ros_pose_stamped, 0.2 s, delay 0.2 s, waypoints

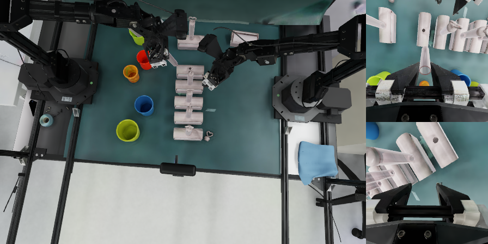R 19 -89 94, -10 40 -91, 82 -49 -30, 50. L 60 71 199, 3 -34 -94, -99 -15 2, 19. Camera -315 -9 901, 20 1 -98, 8 -100 1
right_pose: {position: {x: 0.0192, y: -0.0887, z: 0.0940}, orientation: {x: -0.860, y: -0.466, z: -0.053, w: 0.201}}
right_gripper: {position: 0.0502}
left_pose: {position: {x: 0.0595, y: 0.0708, z: 0.1988}, orientation: {x: 0.747, y: -0.643, z: 0.124, w: 0.118}}
left_gripper: {position: 0.0194}

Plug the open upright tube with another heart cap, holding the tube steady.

right_pose: {position: {x: -0.0072, y: -0.0957, z: 0.0929}, orientation: {x: -0.904, y: -0.374, z: -0.016, w: 0.206}}
right_gripper: {position: 0.0500}
left_pose: {position: {x: 0.0728, y: 0.0210, z: 0.1745}, orientation: {x: 0.745, y: -0.643, z: 0.129, w: 0.122}}
left_gripper: {position: 0.0000}
